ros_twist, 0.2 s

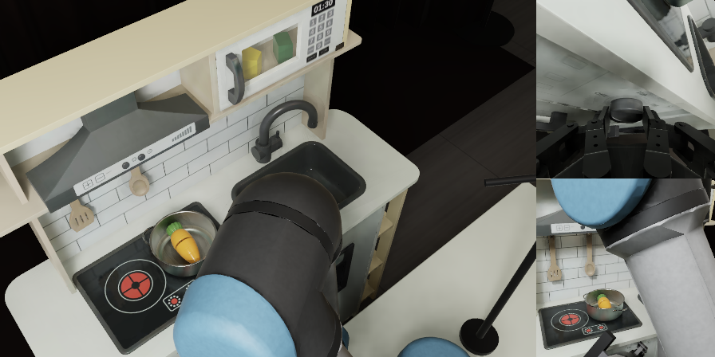R 300 105 -63, 59 -60 -54, 1 -66 75, 36. Camera -91 380 914, 50 -40 -77, -62 -78 0

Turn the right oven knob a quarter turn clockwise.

twist: {linear: {x: -0.001, y: -0.005, z: 0.003}, angular: {x: 0.41, y: 0.05, z: -0.04}}
gripper: {position: 0.027}
